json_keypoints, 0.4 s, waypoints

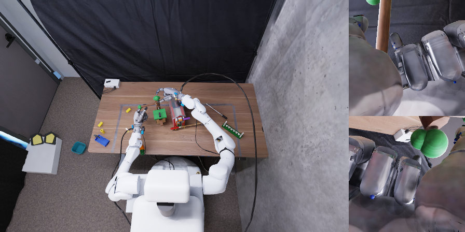R 634 108 308, -12 70 -70, -99 -16 1, 60, tips -66 -127 236, -62 -200 236, -28 -145 135, -6 -146 132, 13 -153 122. L 590 205 252, 49 -77 40, 80 22 -56, 37, tips -72 144 218, -72 190 219, -37 152 123, -16 154 122, 3 162 113. Camera -103 -32 1455, 46 2 -89, 1 -100 -2
{"right": {"points": [648.9, 23.7, 392.3, 673.3, 114.5, 307.8, 594.6, 101.4, 308.6], "thumb": [-65.5, -127.0, 235.7], "index": [-61.8, -199.7, 236.5], "middle": [-27.8, -145.1, 135.3], "ring": [-6.3, -146.4, 131.6], "little": [12.8, -152.7, 122.5]}, "left": {"points": [530.3, 297.8, 204.2, 612.4, 211.3, 235.9, 566.7, 198.5, 267.8], "thumb": [-72.3, 143.6, 218.1], "index": [-71.7, 190.1, 219.1], "middle": [-36.6, 151.7, 123.2], "ring": [-15.8, 154.2, 121.6], "little": [3.3, 161.7, 113.4]}}

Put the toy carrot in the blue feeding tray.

{"right": {"points": [646.5, -22.9, 404.5, 676.9, 63.5, 315.5, 590.4, 53.0, 318.5], "thumb": [-66.5, -124.9, 235.6], "index": [-63.0, -202.4, 236.4]}, "left": {"points": [496.5, 314.7, 179.0, 584.2, 229.1, 204.0, 528.0, 211.8, 242.7], "thumb": [-74.9, 138.3, 218.9], "index": [-74.6, 196.8, 219.9], "ring": [-15.9, 154.3, 121.5]}}
